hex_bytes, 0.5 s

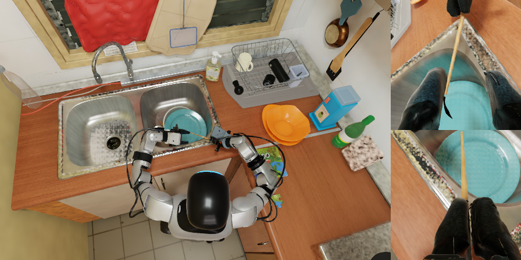R 90 951 456, -68 62 39, 40 -14 91, 6. L -19 941 461, 89 42 18, -9 55 -83, 31. Camera 1010, 2 88 47, 100 -2 0

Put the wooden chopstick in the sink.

8937CA8998EC80072AFFF7FC7FD8057D58088129D5
